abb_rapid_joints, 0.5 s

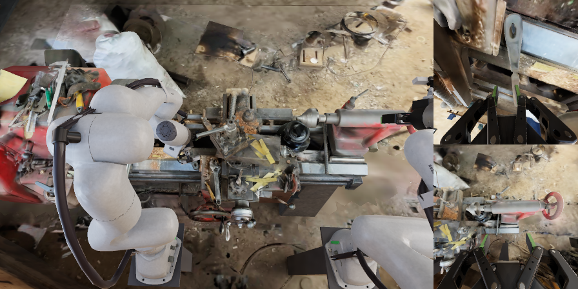R joints -3 -63 -6 -159 -3 126 -6, 353 -436 404, 51 -1 -86, 1 -100 2, 88. L joints 8 11 -9 -142 127 186 33, 443 278 67, 39 -12 -91, -27 93 -24, 43. Camera -117 126 1129, 45 3 -89, 3 -100 -2
T_ROB_R: MoveAbsJ [-2.6,-63.4,-6.3,-159.2,-3.4,125.8,-5.7], vmax, fine, tool0;
T_ROB_R: g_MoveTo 87.6;
T_ROB_L: MoveAbsJ [8.0,11.4,-8.8,-141.7,127.1,185.9,33.4], vmax, fine, tool0;
T_ROB_L: g_MoveTo 43.5;

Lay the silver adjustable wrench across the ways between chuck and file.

T_ROB_L: MoveAbsJ [16.1,-15.8,-25.6,-157.9,134.5,190.7,16.3], vmax, fine, tool0;
T_ROB_L: g_MoveTo 35.8;
